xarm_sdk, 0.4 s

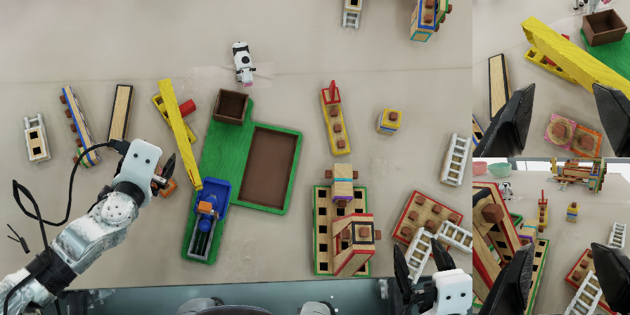R 179 -265 147, 96 14 -24, 14 -99 -2, 52. L 360 132 91, 81 -30 -50, -41 -90 -12, 51. Camera 78 5 928, 31 -1 -95, -2 -100 0
right.set_servo_cartesian([178.7, -265.5, 146.9, -175.8, -75.8, 4.2])
right.set_gripper_position(541)
left.set_servo_cartesian([360.0, 132.2, 90.6, -166.7, -59.0, -35.9])
left.set_gripper_position(534)

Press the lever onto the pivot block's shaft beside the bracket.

right.set_servo_cartesian([192.6, -277.4, 151.0, -180.1, -75.7, 8.4])
right.set_gripper_position(552)
left.set_servo_cartesian([381.3, 181.3, 92.4, -168.0, -57.0, -22.6])
left.set_gripper_position(538)
